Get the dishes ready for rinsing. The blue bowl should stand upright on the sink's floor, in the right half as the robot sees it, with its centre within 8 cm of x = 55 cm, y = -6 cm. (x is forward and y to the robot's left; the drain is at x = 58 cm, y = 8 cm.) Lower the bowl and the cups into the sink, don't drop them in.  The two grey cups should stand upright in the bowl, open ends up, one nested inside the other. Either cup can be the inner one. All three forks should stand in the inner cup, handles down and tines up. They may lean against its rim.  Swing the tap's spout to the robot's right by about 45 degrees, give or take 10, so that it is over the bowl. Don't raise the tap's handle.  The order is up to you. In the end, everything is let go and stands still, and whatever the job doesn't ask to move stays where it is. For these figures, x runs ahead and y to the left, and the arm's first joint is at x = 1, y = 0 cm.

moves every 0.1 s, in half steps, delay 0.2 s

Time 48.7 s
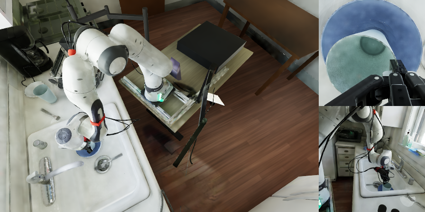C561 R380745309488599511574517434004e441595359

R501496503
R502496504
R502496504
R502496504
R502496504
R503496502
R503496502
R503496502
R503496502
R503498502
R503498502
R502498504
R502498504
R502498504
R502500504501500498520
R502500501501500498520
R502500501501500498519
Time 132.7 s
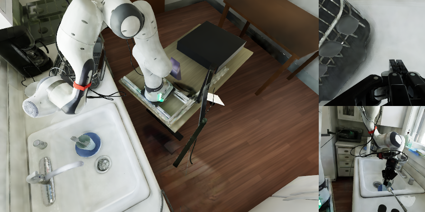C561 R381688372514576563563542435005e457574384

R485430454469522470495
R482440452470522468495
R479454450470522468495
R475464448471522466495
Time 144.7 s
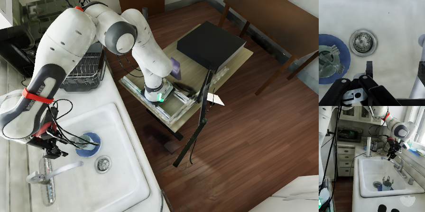C561 R388679288531595490532480407061e452580372

R522514439521510547500
R528522433519510546500
R521520445513508536500
R510530464507506523500
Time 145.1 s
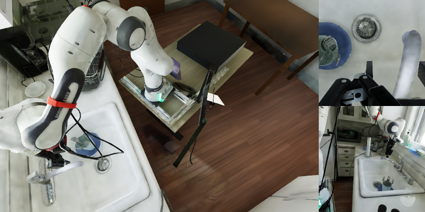C561 R392680280510599497531494405061e458578371

R494536483504504512500
R484540493505504508500
R482540491505502508500
R483534490503502507500
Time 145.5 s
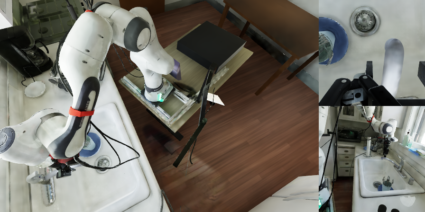C561 R396684276503600499530498404061e461578368

R484530488503502507500
R486526489503502507500
R487524490504502505500
R487524490504500505500
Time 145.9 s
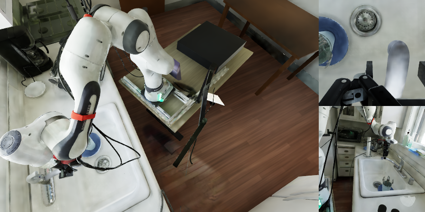C561 R395689275502600499529498404061e460579367

R487524490504500505500
R487518490
R487514490
R487508490
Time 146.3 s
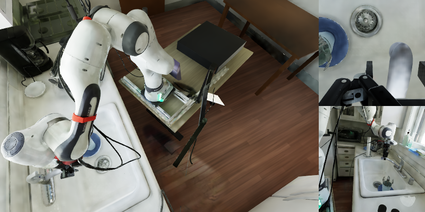C561 R395692276502600499529499404061e460580366

R487506490
R487504490
R487504490
R490504489
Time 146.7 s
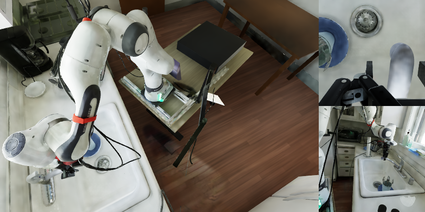C561 R395692276502600500529499404061e459580366

R493502489
R496500488
R496500491
R499498495
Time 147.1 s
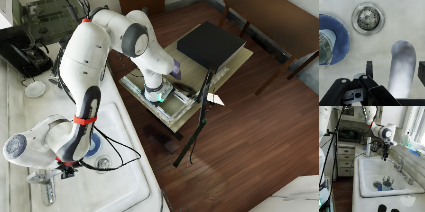C561 R394693275500600501529500404061e459581365

hold
hold
R502498504
R502500504
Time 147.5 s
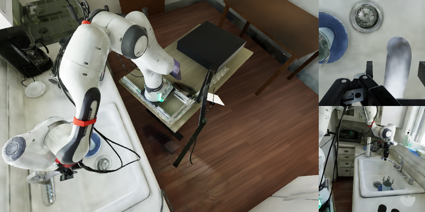C561 R394693274500600500529500404061e459581364

R502500504
R502500504
R502500504
R502500504
R502500504
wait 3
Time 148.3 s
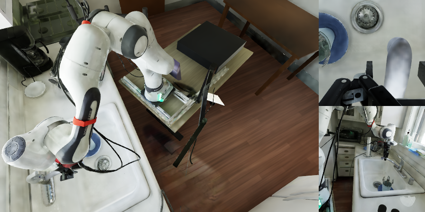C561 R394693274500600501529501404061e459582364

hold
R496498511500494500500
R490498524500486500500
R481498547500472500500
R473498568498462499500
R467498583498454499500
R465494591497450501500
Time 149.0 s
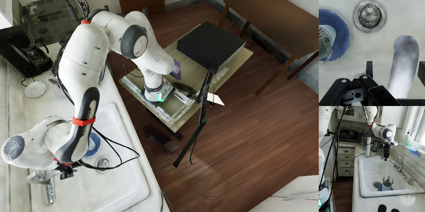C561 R391693277500600502537501407061e458581365

R461494589496448500500
R460494583495446501500
R455494576495446501500
R451496571493446503500
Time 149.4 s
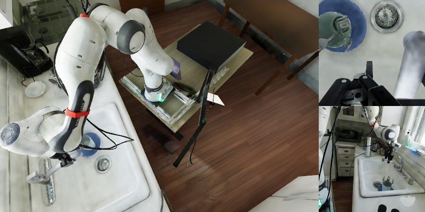C561 R384693289502600503558501419061e456579370

R447498562493446503500
R449498554493450503500
R459498541493460503500
R465498531493466503500
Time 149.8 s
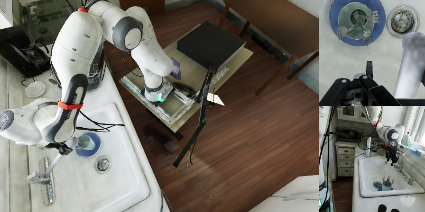C561 R377693298502600503575501433061e455579373

R471498522493470503500
R472498516493474503500
R474498512493478503500
R474498508493482503500
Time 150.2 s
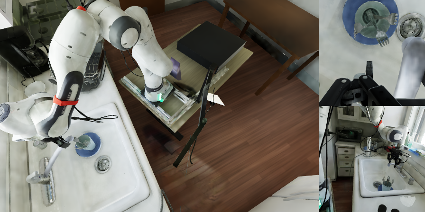C561 R372693304502600503585500447061e453579374

R476498505493484503500
R476498502493486503500
R476500502493486503500
R474500501493486503500
